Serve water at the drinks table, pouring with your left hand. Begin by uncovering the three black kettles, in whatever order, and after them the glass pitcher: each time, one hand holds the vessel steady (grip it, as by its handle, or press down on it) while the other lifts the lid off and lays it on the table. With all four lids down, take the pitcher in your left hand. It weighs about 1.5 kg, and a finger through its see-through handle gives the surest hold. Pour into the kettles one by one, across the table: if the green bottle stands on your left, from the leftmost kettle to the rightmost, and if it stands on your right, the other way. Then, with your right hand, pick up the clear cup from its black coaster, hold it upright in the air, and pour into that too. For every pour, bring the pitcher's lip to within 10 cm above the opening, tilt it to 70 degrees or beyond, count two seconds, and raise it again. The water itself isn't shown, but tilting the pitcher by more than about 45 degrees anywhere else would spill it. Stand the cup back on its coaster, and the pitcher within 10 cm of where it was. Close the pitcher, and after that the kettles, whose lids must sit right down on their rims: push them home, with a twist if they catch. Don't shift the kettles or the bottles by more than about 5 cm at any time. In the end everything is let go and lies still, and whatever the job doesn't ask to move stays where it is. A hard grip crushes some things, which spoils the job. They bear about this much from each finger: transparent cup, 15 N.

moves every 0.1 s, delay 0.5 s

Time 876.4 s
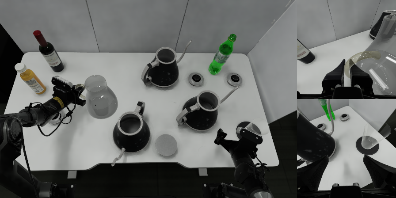C564 R593690309522566572590515459100 L434689363538549578589503455011

R509487503501502495500 L500472511508498495490
R505489504502501497500 L500473511508499495490
R504490504 L501475510508499495490
R503490504 L503477510507499495490
R503491505 L503479508506499495490
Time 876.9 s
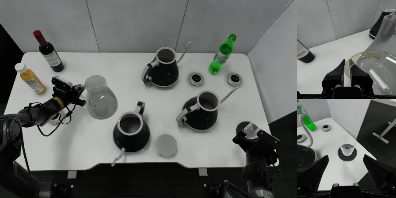C564 R611684306545559567582502443100 L434689362538550578589502455011

R502493504 L503484507505500495490
R501495503 L502490504503500496490
R500497501 L501497501
hold
L499503499
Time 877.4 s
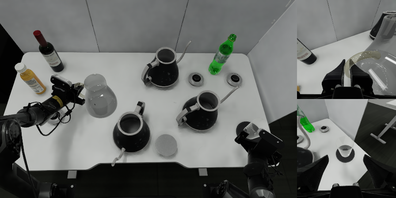C564 R612683305548558566581500441100 L433687363538548579589504455011

L499502499
L499502499
L500502499
L500502499
L500502499
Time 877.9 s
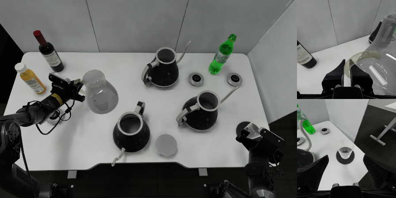C564 R613681306548556567581500442100 L434682365540542581590502455011

L500502499
L500502499
hold
L500500499
L500498499
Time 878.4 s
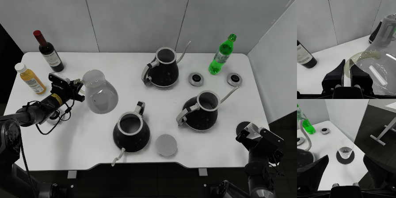C564 R613681306548556567581500442100 L434682365539542581590502456011

L500492499
L501485499
L501480500500501500490
L502477502501501501490
L503477504503502505490
L504478506505503508490
L507478508506503512490
